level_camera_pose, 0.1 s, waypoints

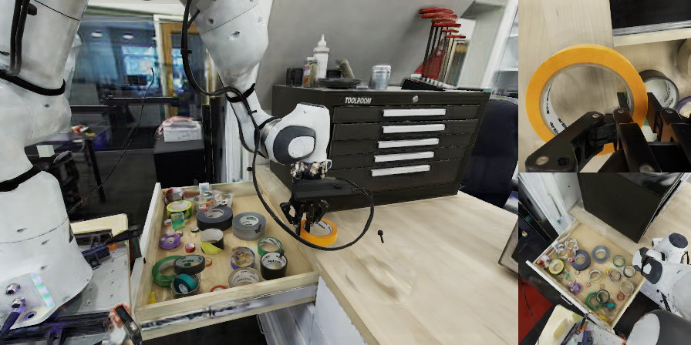R 129 404 601, 1 100 1, -99 1 -15, 18. Camera 448, 1 36 93, 100 -2 0
R532601400501600501401501485018

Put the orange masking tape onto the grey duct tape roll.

R509597415500600500401500487000
